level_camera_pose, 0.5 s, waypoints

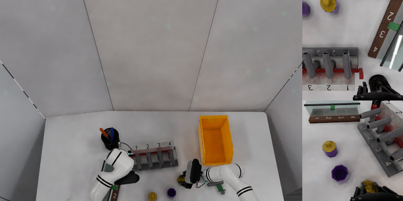R 145 1331 308, -49 87 11, 22 0 98, 26. L -123 1238 405, -4 93 38, -99 0 -12, 24. Camera 1359, 0 88 48, 100 0 0
R536833327451587511522500598026 L469809351496593538401500488024

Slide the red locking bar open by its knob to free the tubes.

R536829327451587511522500598027 L474817352495593537401500488023
